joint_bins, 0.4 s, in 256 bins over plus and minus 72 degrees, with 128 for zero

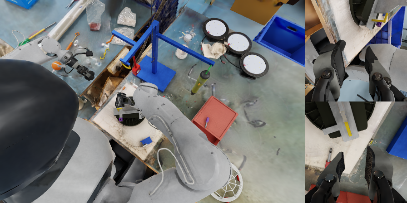R joints -136 69 139 -111 -12 -29 31, 351 -19 211, 6 28 -96, 88 43 18, 29. L joints 88 -15 -80 -93 -36 -19 -73, 317 318 177, 5 -80 -60, -15 -60 78, 24. Camera 190 -218 992, 25 18 -95, 58 -81 0

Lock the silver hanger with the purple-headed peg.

129 92 116 120 134 153 122 65 128 128 128 128 128 128 128 51
